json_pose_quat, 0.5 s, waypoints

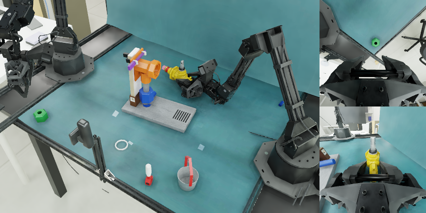R 192 24 31, 22 97 -11, 98 -22 -1, 40. L -267 375 137, -2 0 -100, -74 -68 2, 61. Camera -682 -439 796, 61 40 -69, 55 -84 0
{"right": {"position": [0.192, 0.024, 0.031], "rotation": [0.420, -0.582, -0.463, -0.521], "gripper": 0.040}, "left": {"position": [-0.267, 0.375, 0.137], "rotation": [0.006, 0.915, -0.403, -0.010], "gripper": 0.061}}

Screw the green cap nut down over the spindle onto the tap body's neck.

{"right": {"position": [0.190, 0.023, 0.030], "rotation": [0.421, -0.583, -0.466, -0.516], "gripper": 0.000}, "left": {"position": [-0.269, 0.353, 0.073], "rotation": [0.000, 0.915, -0.403, -0.004]}}
